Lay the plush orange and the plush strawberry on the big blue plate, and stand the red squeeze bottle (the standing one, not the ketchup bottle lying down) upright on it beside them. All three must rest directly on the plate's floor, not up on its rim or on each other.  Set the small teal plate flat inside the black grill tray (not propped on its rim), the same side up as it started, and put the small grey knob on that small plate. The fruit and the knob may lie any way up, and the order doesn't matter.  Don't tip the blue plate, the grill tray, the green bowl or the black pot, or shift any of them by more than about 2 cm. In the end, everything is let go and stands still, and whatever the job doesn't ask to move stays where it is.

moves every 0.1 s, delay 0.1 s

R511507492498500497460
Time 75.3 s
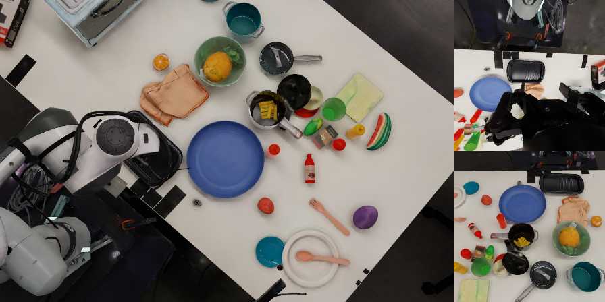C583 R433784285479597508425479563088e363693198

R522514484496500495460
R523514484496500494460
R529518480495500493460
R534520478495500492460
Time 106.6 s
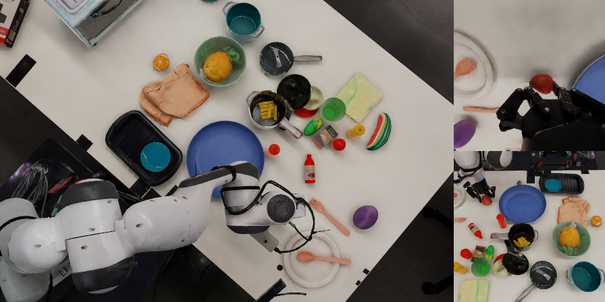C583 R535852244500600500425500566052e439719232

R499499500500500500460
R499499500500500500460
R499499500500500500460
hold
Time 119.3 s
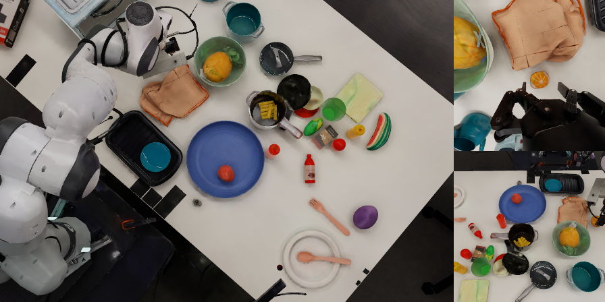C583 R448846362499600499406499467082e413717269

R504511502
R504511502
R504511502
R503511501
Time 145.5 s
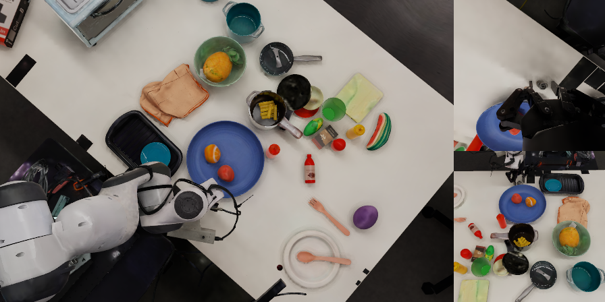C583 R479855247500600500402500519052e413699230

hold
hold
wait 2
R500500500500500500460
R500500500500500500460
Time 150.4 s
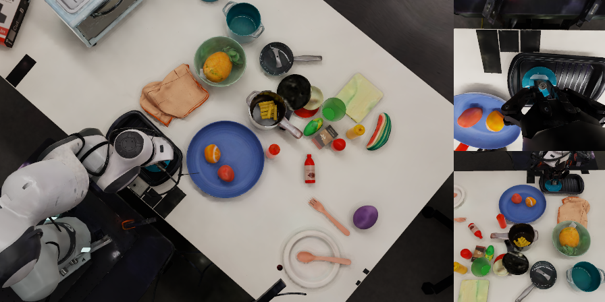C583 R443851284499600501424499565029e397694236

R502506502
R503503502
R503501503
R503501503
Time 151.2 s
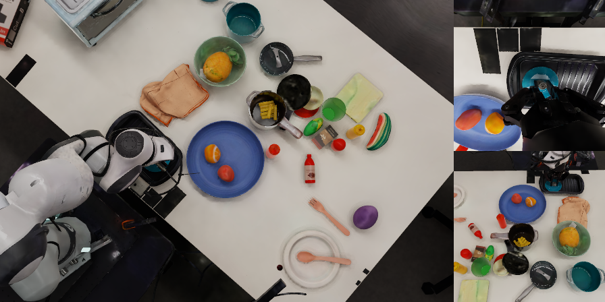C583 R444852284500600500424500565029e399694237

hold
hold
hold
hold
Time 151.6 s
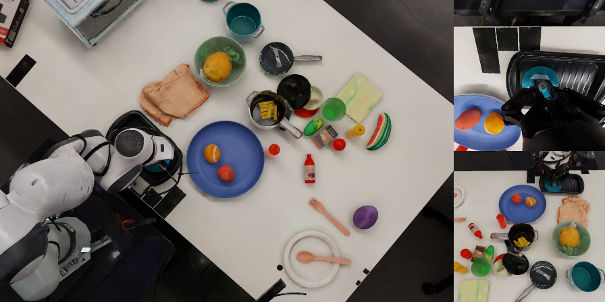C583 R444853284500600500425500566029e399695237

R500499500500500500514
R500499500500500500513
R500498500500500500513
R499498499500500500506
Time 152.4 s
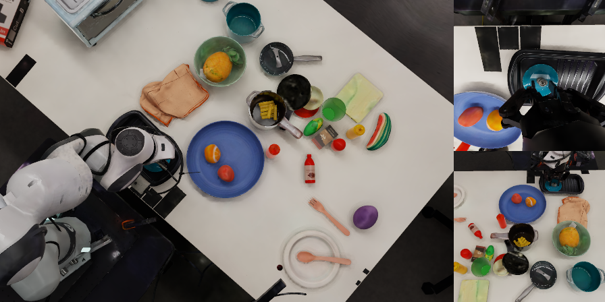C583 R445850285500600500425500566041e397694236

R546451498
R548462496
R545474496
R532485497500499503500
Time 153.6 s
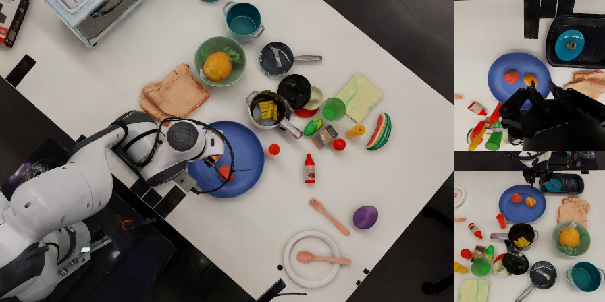C583 R482830285503600500425502567041e401694233

R536493502500498504500
R538492502500498504500
R544490502500498503500
R536492502500498503500
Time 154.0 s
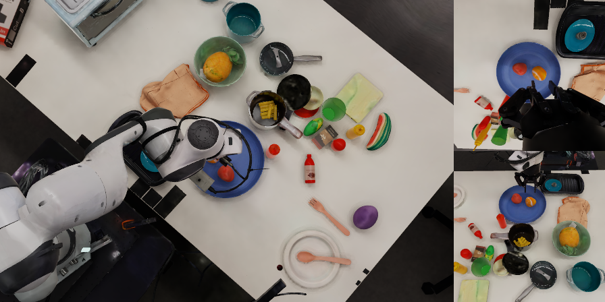C583 R494827286502600500426502567041e407697235

R537492503500498503500
R538492503500498503500
R543490504501498503500
R536492503501498503500
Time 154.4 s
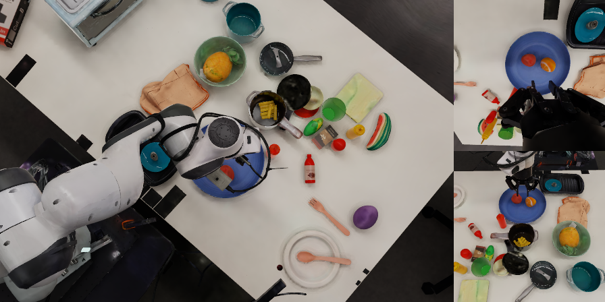C583 R505824286503600499426502567041e413700237

R537492503501498504500
R539492504501497504500
R544490505501497504500
R536492505501497503500
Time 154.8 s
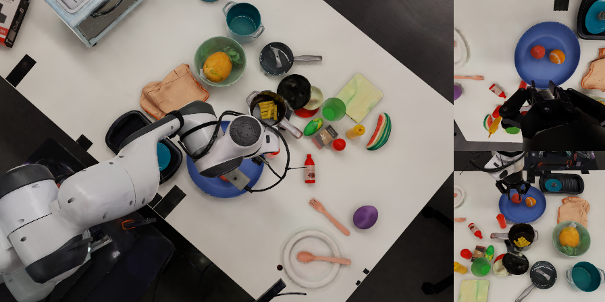C583 R517822286503600499426503567041e419704239

R536493505502498503500
R533494506502498503500
R531494506502498504500
R528494506502498504500
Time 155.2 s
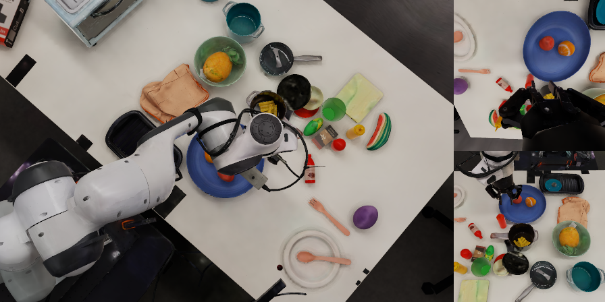C583 R526820286503600498426503567041e424708240

R524495506502497504500
R516496505503497503500
R513498505503497503500
R510500504503498503500
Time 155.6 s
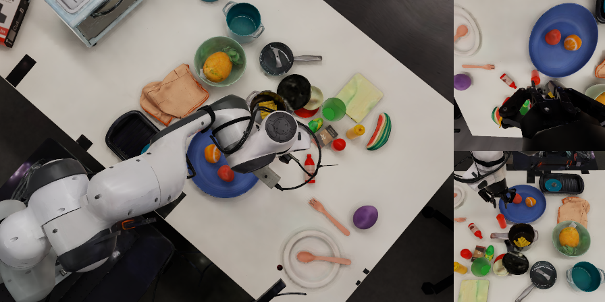C583 R534819286503600498426503567041e429713242

R509500504503498504500
R508501504503498504500
R508500504503498503500
R508500505503498503500
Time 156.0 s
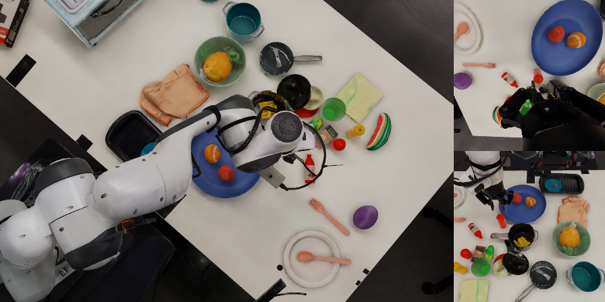C583 R538820286502600497426504567041e432715242

R506499505503498503500
R504498504503498504500
R501498504503498504500
R500497503503497503500
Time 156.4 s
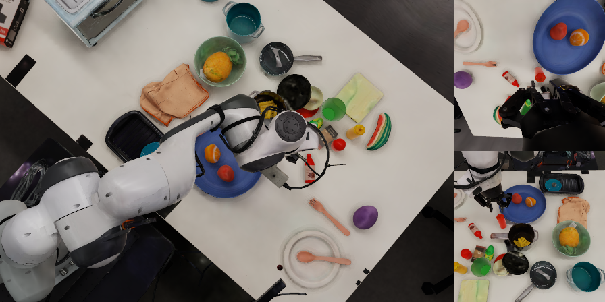C583 R540821286502600497426504567041e433717243

R499496503503497503500
R498496503503498503500
R499496503503498503500
R499498503502499502500
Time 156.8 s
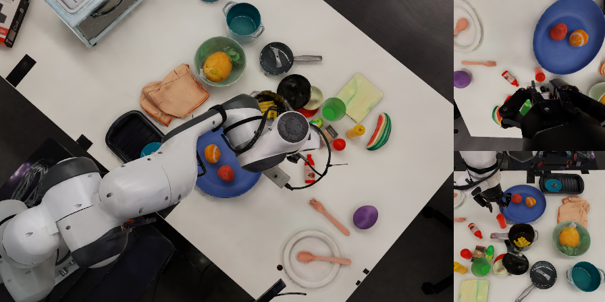C583 R540820287501600498425502566041e434717243

R499500503
R499501503
R499501502
hold
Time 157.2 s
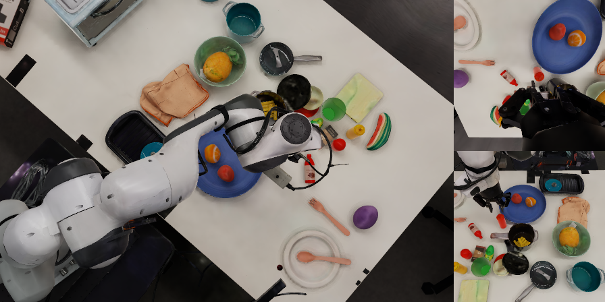C583 R540820287500600500424500566041e434718243

hold
hold
hold
R500512501500500500527
R499525502500500500527
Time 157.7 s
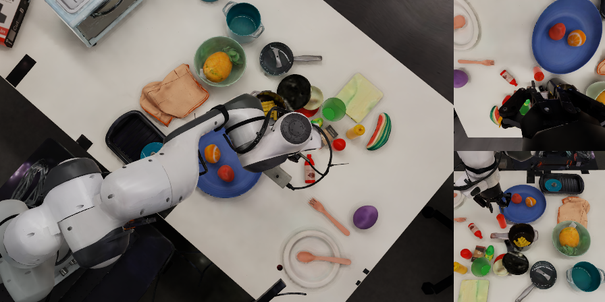C583 R540820287500600500424500565041e434718243

R500524502500500500524
R501529502501500499515
R503528502501500498507
R503527502
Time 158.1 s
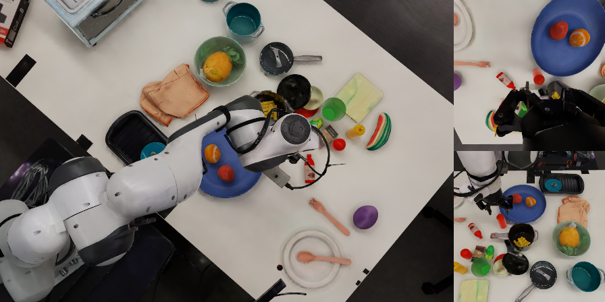C583 R539827288498600499424499565068e436720243

R502524501
R501518501
R501514501
R500512501
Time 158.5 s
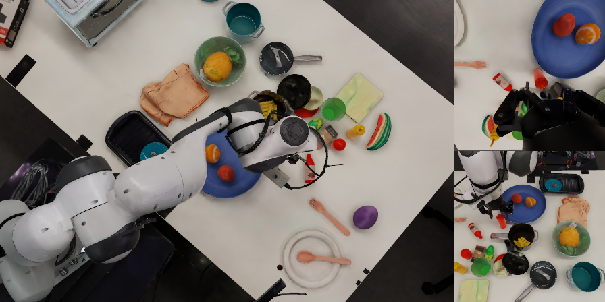C583 R539834288498600499424499566068e438723244

R500511501
R500511501
R500512500
R500512500
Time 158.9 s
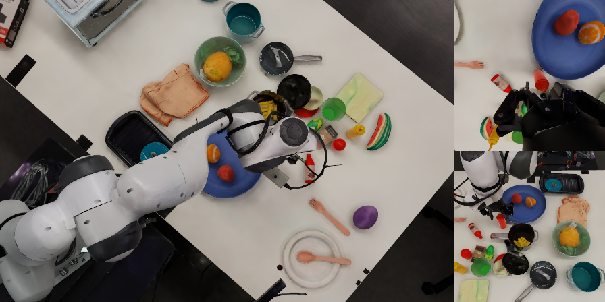C583 R539837288498600499425499566068e439724245

R500509500
R500506500
R500503500
hold
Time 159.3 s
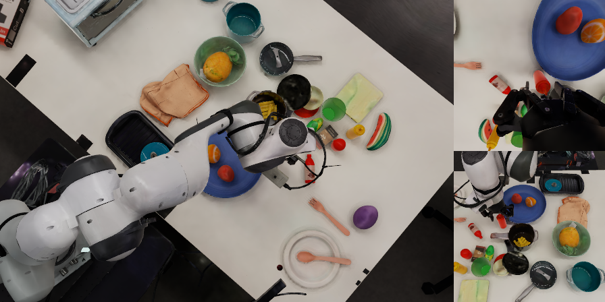C583 R540839288498600500425499566068e440725245

R498502500
R497501499
R497500499
R497498499
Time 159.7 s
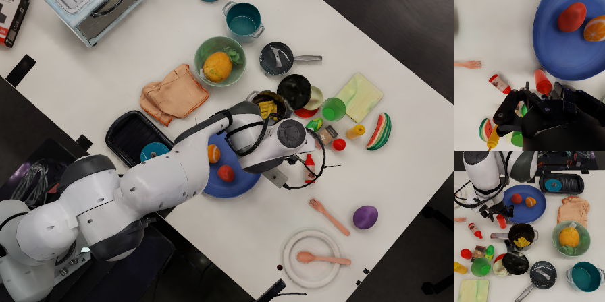C583 R540840288500600500424500565068e440725245

R498497499
R498496499
R498496499
R498497500
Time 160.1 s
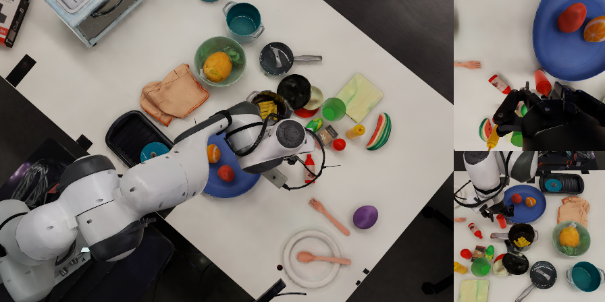C583 R540840288500600500424500565068e439725245

hold
hold
hold
hold
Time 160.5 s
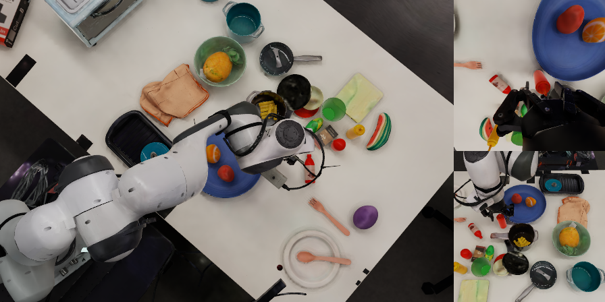C583 R539839288500600500424500565068e439724245

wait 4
R501501499500501500460
R501501499500501500460
R501501499500501500460
R501501500500500500460
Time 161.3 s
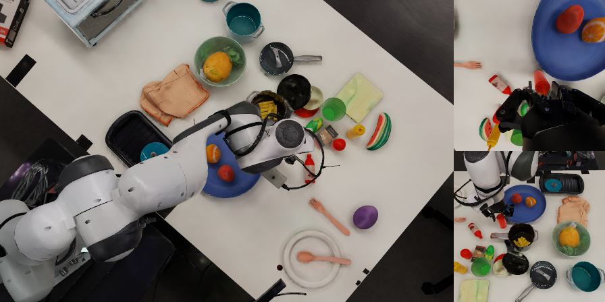C583 R539839288500600500424499565051e439724245

R501501500500500500460
R501501500500500500463
R500501500500500500465
R500501500500500500466
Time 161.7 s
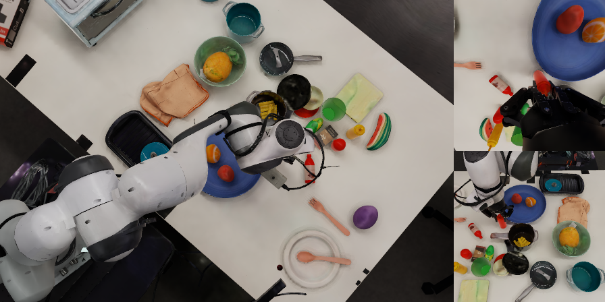C583 R539839288500600500424499566035e439724245

R500501500500500500466
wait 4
R501485500
R501469500
R500446500
R498427499
R482436497
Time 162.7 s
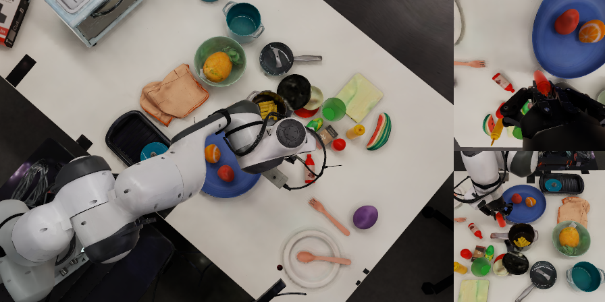C583 R540835288500600501425500566034e438723244

R467454495
R457475493
R450497491
R449510491
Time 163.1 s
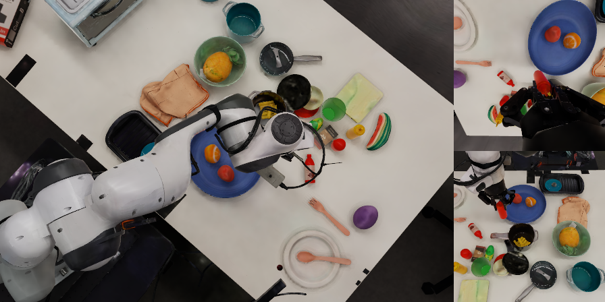C583 R535819288500600501424500565034e431714242

R450517491
R461513492
R466515493
R472515494
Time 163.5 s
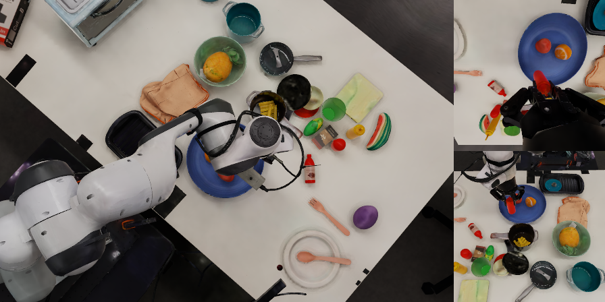C583 R522825287498600500424499564034e425708241

R475516495
R479515496
R484509498
R490507499
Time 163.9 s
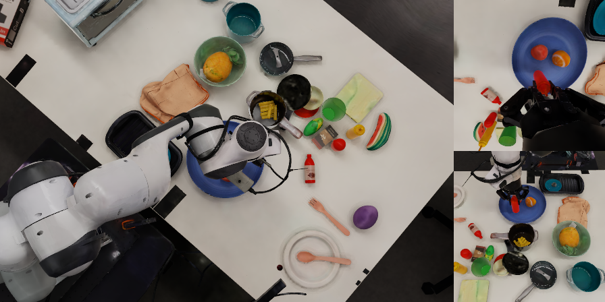C583 R515832285498600500424499565034e423707240

R494505500
R497504501
R498505501
R499506502
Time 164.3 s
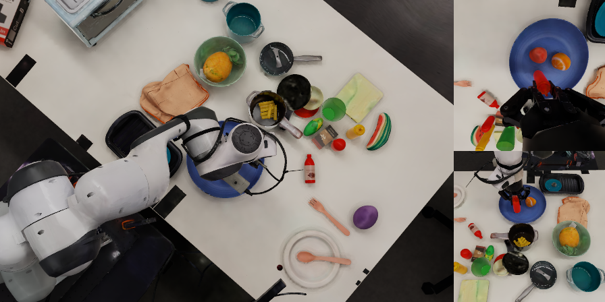C583 R513835284499600500424499565034e423707240

R500507502
R501509503
R502507503
R502505504
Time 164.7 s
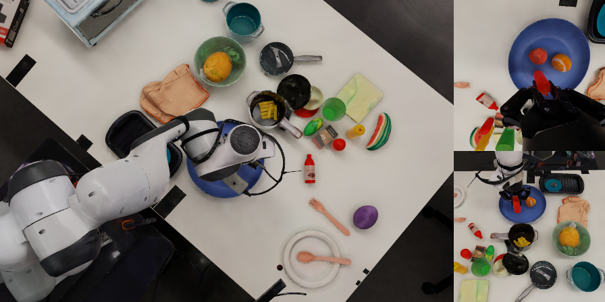C583 R512837284499600500424499565034e423707240

R503503504
R503501504
R503500504
R503500504
R502500503
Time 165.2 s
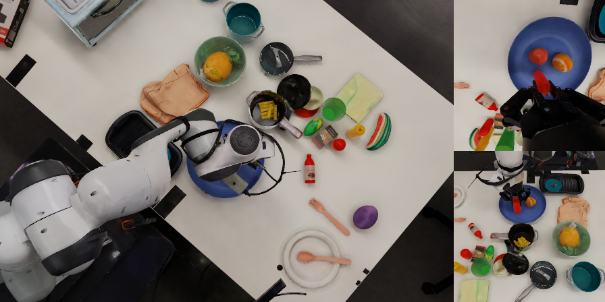C583 R512838284499600500424499565034e423707241

R502500502
R501501501
R501500501
hold
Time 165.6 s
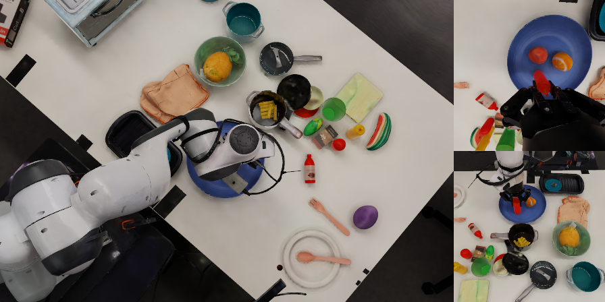C583 R513838285500600501425499566034e423707241

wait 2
R501499501500499500530
R501499501500499500530
R501498501500499500530
R501498500500499500522
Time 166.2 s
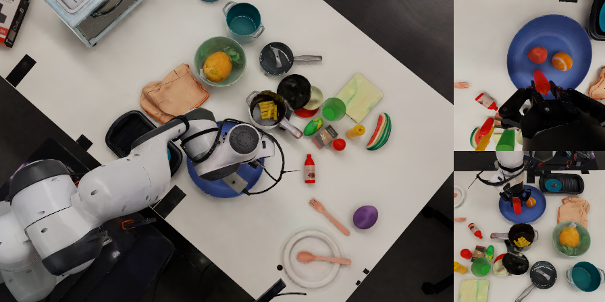C583 R513838285500600501425499566046e423707241

R501483499500499500514
R500468499500499500505
R499448498
R496433496
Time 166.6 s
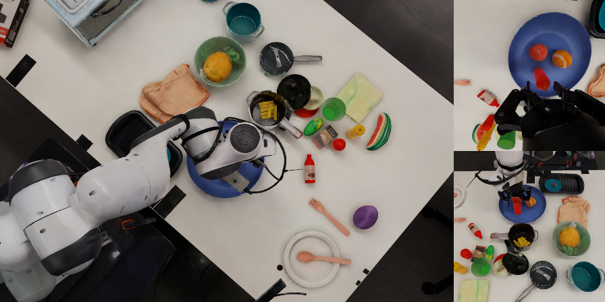C583 R514834286501600501424500566064e422706240

R494433495
R492440493
R491462493
R492480492
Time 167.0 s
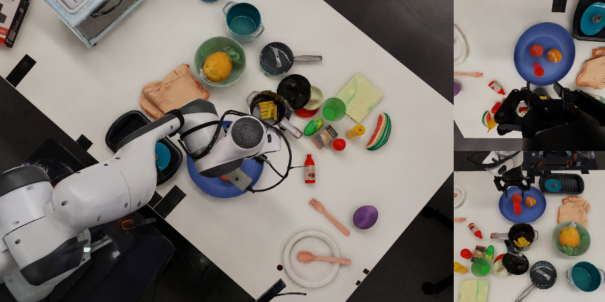C583 R515816287501600502424500565064e416702237

R493493493
R494499493
R494499493
R494499493
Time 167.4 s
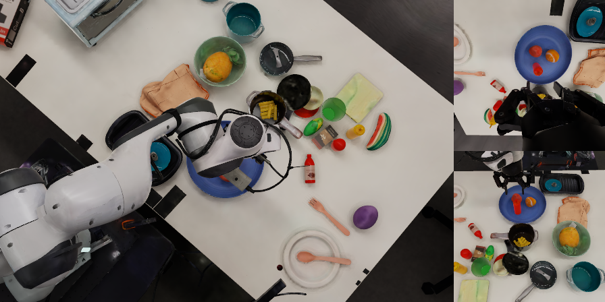C583 R514813286501600502424500565064e414700236

R495499494
R497498495
R498498496
R498497497
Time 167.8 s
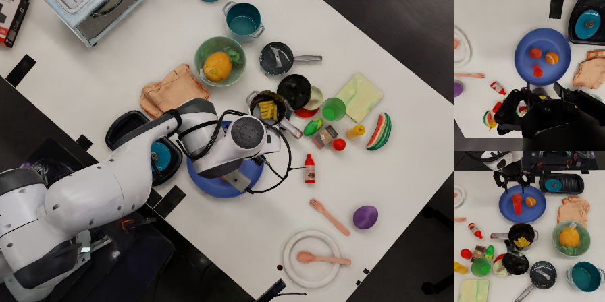C583 R513813285500600501424499565064e414700236

R498498499
R498499499
hold
hold
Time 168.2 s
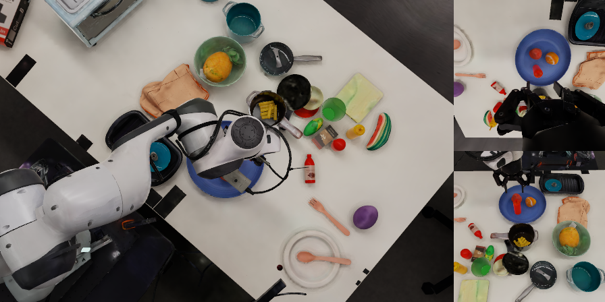C583 R513812285500600501424499565064e414700236

hold
hold
hold
hold
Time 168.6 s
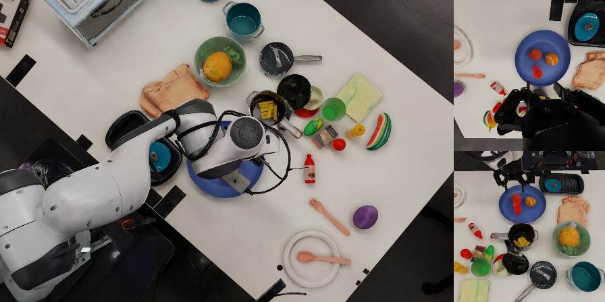C583 R513813285500600501424499565064e414700236

hold
hold
hold
hold
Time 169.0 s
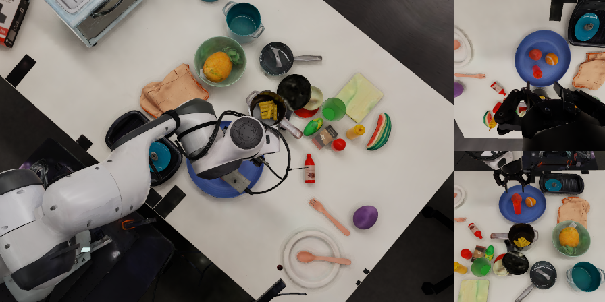C583 R513813285500600501424499565064e414700236

hold
hold
hold
hold
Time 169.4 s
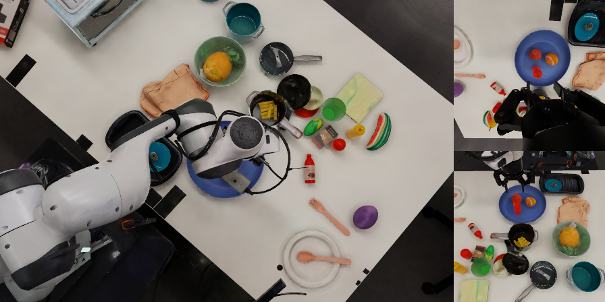C583 R513813285500600501424499565064e414700236

hold
hold
hold
hold
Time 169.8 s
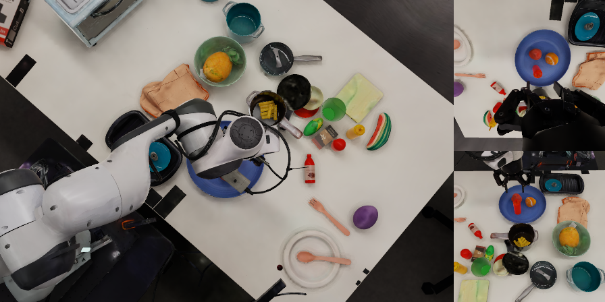C583 R513813285500600501424499565064e414700236

done
